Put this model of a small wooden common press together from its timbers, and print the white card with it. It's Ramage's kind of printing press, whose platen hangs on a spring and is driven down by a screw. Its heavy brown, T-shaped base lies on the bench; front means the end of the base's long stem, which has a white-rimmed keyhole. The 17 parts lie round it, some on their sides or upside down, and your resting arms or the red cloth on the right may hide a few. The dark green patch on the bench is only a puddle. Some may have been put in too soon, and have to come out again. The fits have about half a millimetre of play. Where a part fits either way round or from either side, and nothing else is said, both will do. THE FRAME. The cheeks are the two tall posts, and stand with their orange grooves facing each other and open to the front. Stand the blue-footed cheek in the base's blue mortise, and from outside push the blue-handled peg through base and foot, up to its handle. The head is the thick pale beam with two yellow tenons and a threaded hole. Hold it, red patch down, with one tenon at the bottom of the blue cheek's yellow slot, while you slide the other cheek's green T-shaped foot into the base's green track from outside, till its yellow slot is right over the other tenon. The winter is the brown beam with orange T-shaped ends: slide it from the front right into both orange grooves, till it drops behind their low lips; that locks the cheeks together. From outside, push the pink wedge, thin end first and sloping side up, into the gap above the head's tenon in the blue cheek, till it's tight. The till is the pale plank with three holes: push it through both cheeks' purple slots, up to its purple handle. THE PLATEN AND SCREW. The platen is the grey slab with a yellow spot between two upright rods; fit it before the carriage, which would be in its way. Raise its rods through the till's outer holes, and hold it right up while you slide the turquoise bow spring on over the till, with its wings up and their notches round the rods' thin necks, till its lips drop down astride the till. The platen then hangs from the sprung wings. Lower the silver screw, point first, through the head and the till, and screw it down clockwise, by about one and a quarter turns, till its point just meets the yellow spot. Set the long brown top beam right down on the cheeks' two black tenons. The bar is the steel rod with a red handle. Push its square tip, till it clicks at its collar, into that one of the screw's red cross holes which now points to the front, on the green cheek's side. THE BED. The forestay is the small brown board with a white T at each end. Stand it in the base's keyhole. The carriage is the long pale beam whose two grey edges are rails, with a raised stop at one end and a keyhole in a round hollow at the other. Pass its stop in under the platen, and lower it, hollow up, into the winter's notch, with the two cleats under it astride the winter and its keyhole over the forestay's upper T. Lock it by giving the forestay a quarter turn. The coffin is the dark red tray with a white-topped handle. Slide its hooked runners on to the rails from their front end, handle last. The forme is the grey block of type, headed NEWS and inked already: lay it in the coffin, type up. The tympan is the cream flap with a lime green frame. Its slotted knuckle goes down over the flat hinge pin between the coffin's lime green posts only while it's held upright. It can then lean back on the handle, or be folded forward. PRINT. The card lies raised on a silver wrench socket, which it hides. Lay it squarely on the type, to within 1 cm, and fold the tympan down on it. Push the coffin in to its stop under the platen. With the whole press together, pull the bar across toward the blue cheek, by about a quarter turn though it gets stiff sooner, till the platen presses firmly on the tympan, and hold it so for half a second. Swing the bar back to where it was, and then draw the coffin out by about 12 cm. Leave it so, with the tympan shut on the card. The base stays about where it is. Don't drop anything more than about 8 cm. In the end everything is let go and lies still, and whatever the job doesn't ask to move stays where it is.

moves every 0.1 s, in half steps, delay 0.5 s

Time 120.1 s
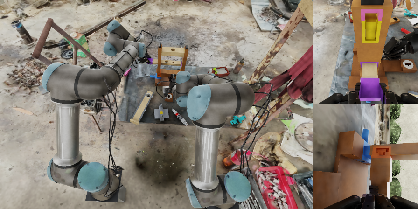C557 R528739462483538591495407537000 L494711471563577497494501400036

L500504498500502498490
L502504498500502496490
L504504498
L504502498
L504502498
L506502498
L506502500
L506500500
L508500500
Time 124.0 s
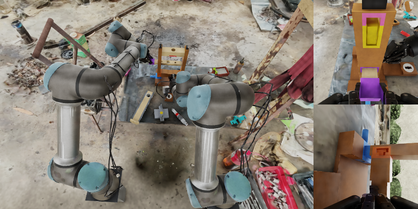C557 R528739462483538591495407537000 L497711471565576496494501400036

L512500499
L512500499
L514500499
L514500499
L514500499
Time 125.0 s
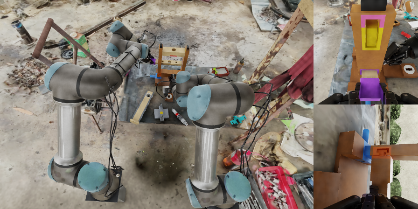C557 R528739462483538591495407537000 L499711471565576496494501400036

L500500500
L500500500
hold
hold
hold
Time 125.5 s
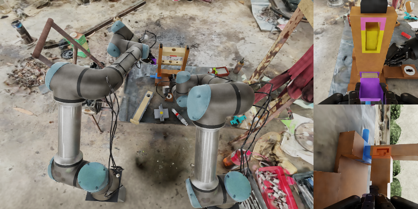C557 R528739462483538591495407537000 L500711471565576496494501400036

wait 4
L502502502
L504502502
L506502502
L506502500
L504502500
L504500500
hold
hold
L502502500500500500514
L502502500500500500510
L502502500500500500510
L502502500500500500510
L500500500500500500510
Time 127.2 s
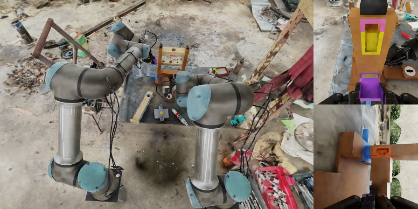C557 R528739462483538591495407537000 L501711471565576496494501400036

hold
hold
hold
hold
hold
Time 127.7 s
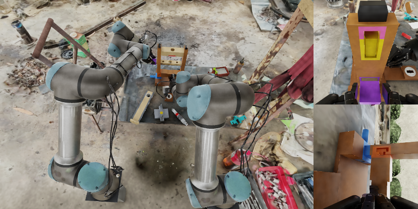C557 R528739462483538591495407537000 L501711471565576497493501400046

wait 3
L482506501
L466510502
L450514502
L438518501500500502500
L450514500
L466510500
L480504501
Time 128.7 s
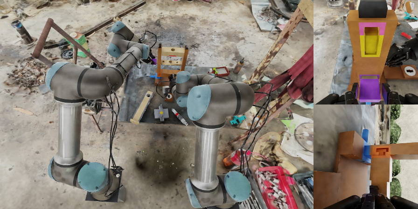C557 R528739462483538591495407537000 L500711471565576497494501400046

L490500500
L496498500
hold
L504496500
L504496500
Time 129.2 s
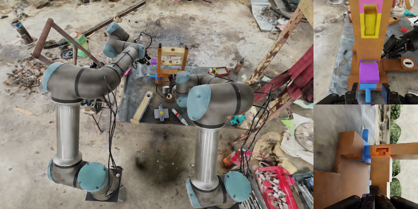C557 R528739462483538591495407537000 L493714471564577497494501400046

L504498500
L504498500
L504500500
hold
L502500500502500498460
L502500500502500500460
L500500500500500500460
hold
L498500500500500500463
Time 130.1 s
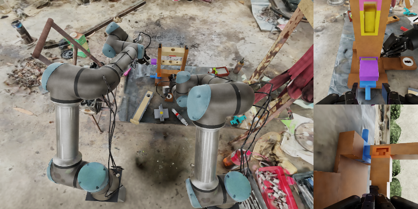C557 R528739462483538591495407537000 L492714471564577497494501400046

L498502500500500500477
L498500500500500500491
hold
hold
hold
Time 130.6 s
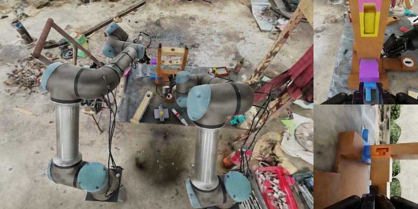C557 R528739462483538591495407537000 L492713471564576497494501400011

hold
hold
hold
hold
hold
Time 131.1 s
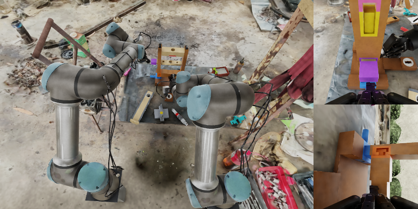C557 R528739462483538591495407537000 L492713471564576497494501400002

hold
L504500500
L506500500
L506500500
L508500500
L508500500
L508500500
L508500500
L510500500
L508500500
L508502500
L506502500
L506502500
L506502500
L506502500
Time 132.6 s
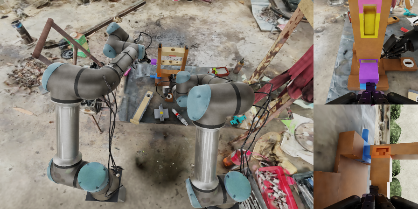C557 R528739462483538591495407537000 L493713471564576497494501400002

L504502500
L506502500
L506502500
L504502500
L506502500
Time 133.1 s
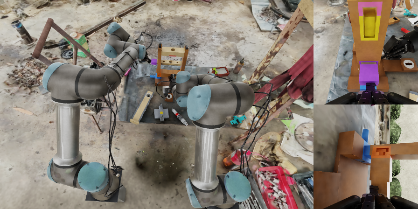C557 R528739462483538591495407537000 L494713471564576497494502400002

L506502500
L506504500
L506504500
L506504500
L504504500
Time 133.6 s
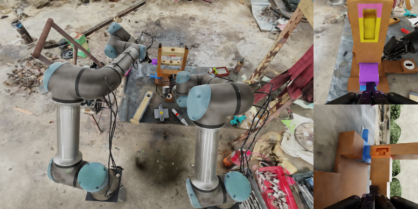C557 R528739462483538591495407537000 L495713471564576497494501400002

L506504500
L506504500
L506504500
L506504500
L500500500
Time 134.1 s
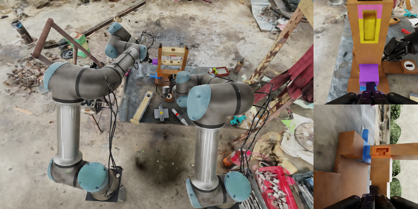C557 R528739462483538591495407537000 L496713471564576497494502400002

hold
L498500500
hold
L476494501498498500531
L452486504498496500531
L444488505490488502531
L444488507482478505531
L444494511468460511523
L445500515455444514509
L443506519445428519500
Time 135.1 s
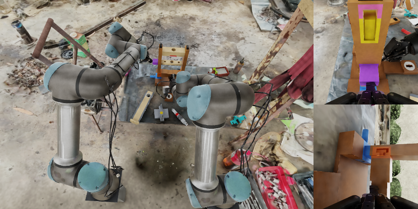C557 R528739462483538591495407537000 L496713471564577497494501400002

L441512521437418521500
L441520523433410523500
L441524523431404525500
L443526525433402525500
L445526525435400527500
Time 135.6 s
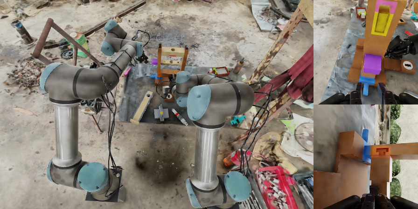C557 R528739462483538591495407537000 L487711472561579497513487402033

L447528524437398527500
L449528522439396527500
L451528522441394527500
L453526520443394529500
L455526520445392529500
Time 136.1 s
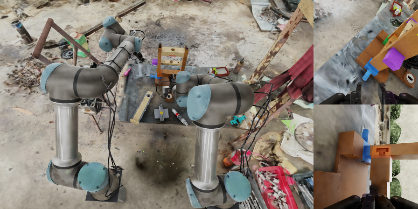C557 R528739462483538591495407537000 L479714476552585496558461429033

L457526520447392528500
L459526520451390530500
L461526518453390530500
L463526518457390530500
L465526518459388532500
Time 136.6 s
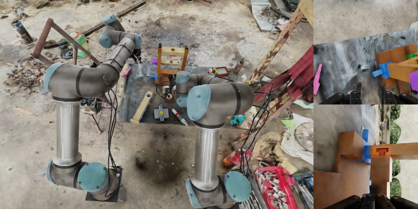C557 R528739462483538591495407537000 L472717479542591495589458484033

L467526518461388532500
L467526518463386532500
L467526516468386534500
L469528515470386533500
L469528515471386533500
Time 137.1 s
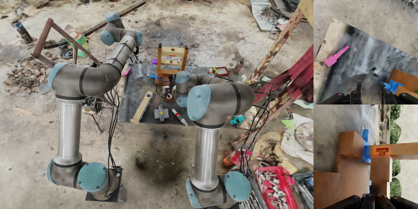C557 R528739462483538591495407537000 L466721482531595493586475545033

L471528515476386535500
L471530515478384535500
L471530513480384537500
L473534513484384537500
L473536513486384537500
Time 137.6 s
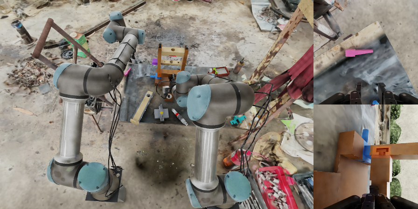C557 R528739462483538591495407537000 L461724485519598491546499589033

L475540513490384537500
L474542511492384538500
L476548511496388538500
L478552509498392538500
L482556507499406532500
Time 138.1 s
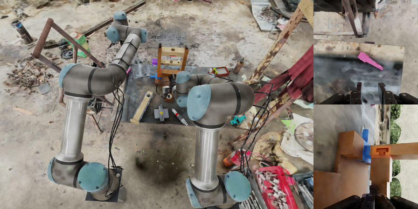C557 R528739462483538591495407537000 L457728487507599488486513598033

L486558503501418528500
L490546500501444520500
L494534500501464512500
L496524498500480508500
L498516498500490504500
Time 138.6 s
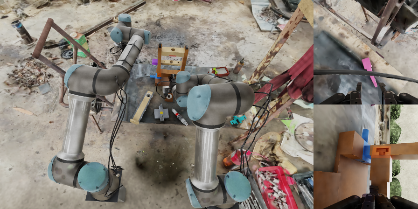C557 R528739462483538591495407537000 L454734489495599486432507573033

L498510498
L498508498
L498506498
L498504500
hold
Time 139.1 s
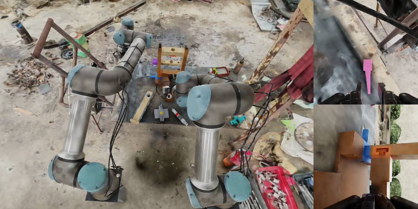C557 R528739462483538591495407537000 L453739489490598485416500554033

hold
hold
hold
hold
hold
